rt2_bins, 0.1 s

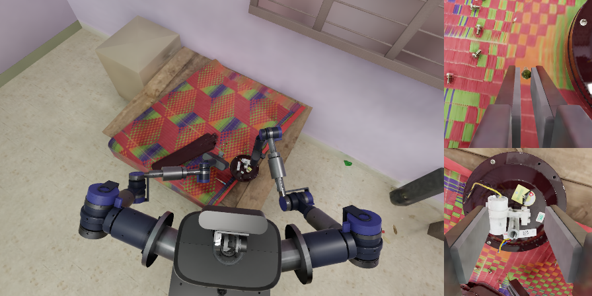R 514 -134 198, 0 0 -100, -98 17 0, 40. L 555 59 92, 53 -29 -80, -47 -88 1, 7. Camera -120 23 1548, 46 3 -89, 10 -100 2

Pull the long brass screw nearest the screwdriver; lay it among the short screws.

0 131 137 121 128 128 128 152 142 135 125 124 120 122 247
